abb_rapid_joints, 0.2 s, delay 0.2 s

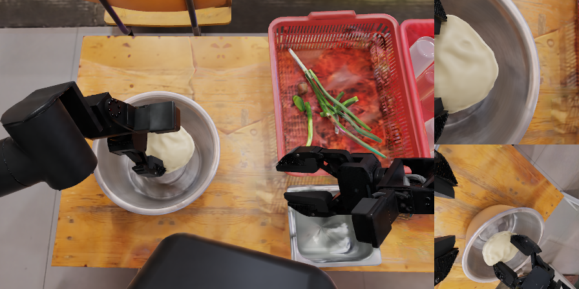R joints 51 -80 -38 -148 -17 1 43, 271 -101 203, 13 76 -63, 80 29 52, 47. L joints -62 60 -68 -135 24 69 -51, 368 141 94, 6 -34 -94, -100 -5 -5, 69. Camera 142 6 852, 29 2 -96, 1 -100 -2
T_ROB_R: MoveAbsJ [51.5,-79.6,-38.3,-147.7,-16.6,1.4,42.8], vmax, fine, tool0;
T_ROB_R: g_MoveTo 46.8;
T_ROB_L: MoveAbsJ [-62.4,59.6,-67.7,-134.6,24.3,68.7,-50.8], vmax, fine, tool0;
T_ROB_L: g_MoveTo 68.9;

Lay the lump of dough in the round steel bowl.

T_ROB_R: g_MoveTo 47.4;
T_ROB_L: MoveAbsJ [-56.5,59.9,-70.6,-131.3,21.4,63.0,-46.3], vmax, fine, tool0;
T_ROB_L: g_MoveTo 30.1;
